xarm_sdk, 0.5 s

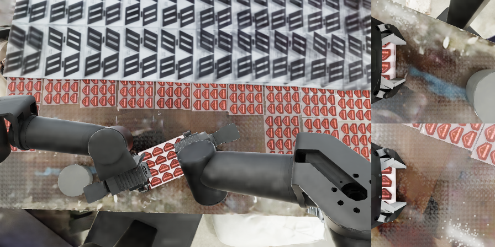R 312 -73 1, 2 -1 -100, -71 -70 0, 80. L 178 57 1, -1 1 -100, 71 70 0, 81. Camera 279 -51 756, 14 4 -99, 37 -93 1
right.set_servo_cartesian([312.2, -72.6, 1.1, -179.9, -1.2, -45.6])
right.set_gripper_position(640)
left.set_servo_cartesian([177.9, 57.4, 0.9, -179.8, -0.9, 134.6])
left.set_gripper_position(644)

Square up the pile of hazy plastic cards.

right.set_servo_cartesian([308.1, -69.5, 1.1, -180.0, -0.8, -45.5])
right.set_gripper_position(636)
left.set_servo_cartesian([180.7, 55.7, 1.5, -179.7, -0.8, 134.6])
left.set_gripper_position(640)
